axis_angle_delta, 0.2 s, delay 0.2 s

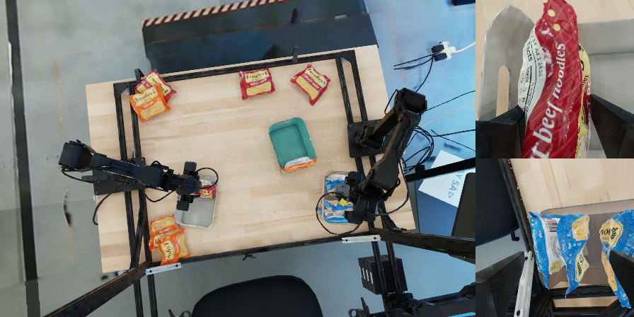R -231 -302 164, -23 24 -94, 91 -28 -30, 79. L -97 206 57, -18 -51 -84, -95 30 2, 44. Camera -209 74 1448, 15 -2 -99, -15 -99 0

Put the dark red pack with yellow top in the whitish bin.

right position: 0.0 0.0 0.0; gripper: 8.0
left position: 0.3 0.7 1.4; rotation: 1.00 -0.09 -0.01 0.5; gripper: 4.9
